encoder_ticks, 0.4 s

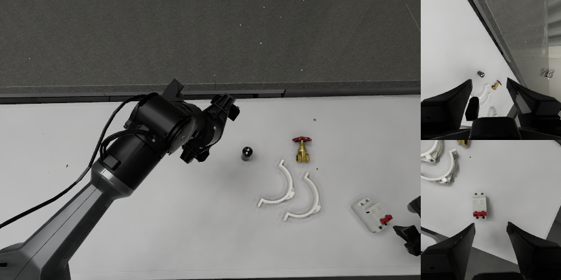R joints -52 82 -47 24 53 -94, 221 -442 103, 32 6 -95, 48 -87 11, 60. L joints -39 107 -106 5 59 -90, 393 -13 231, 46 -26 -84, 63 -57 53, 72. Camera 143 -10 726, 41 2 -91, 1 -100 -2
1460,2982,1515,2324,2647,983,60,1608,3269,840,2106,2719,1024,72

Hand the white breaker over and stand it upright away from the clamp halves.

1460,3012,1528,2355,2685,957,60,1608,3269,840,2106,2719,1024,73
